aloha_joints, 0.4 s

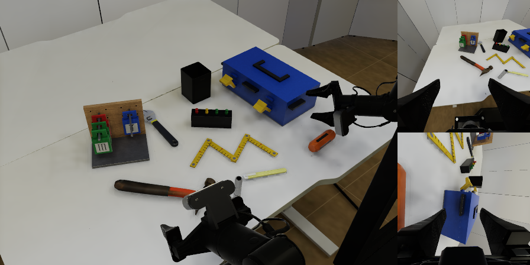R joints -9 99 -9 -33 -65 -87, 307 -241 98, 84 39 -37, 34 14 93, 70. L joints 0 -1 -28 1 64 3, 102 313 228, 85 2 -53, -1 -100 -7, 100. Camera -230 524 803, 61 -41 -68, -56 -83 0
[-0.004, -0.025, -0.485, 0.026, 1.126, 0.058, 1.00, -0.159, 1.725, -0.149, -0.583, -1.127, -1.524, 0.70]

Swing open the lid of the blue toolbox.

[-0.004, -0.025, -0.485, 0.026, 1.126, 0.058, 1.00, -0.155, 1.713, -0.155, -0.580, -1.173, -1.523, 0.71]
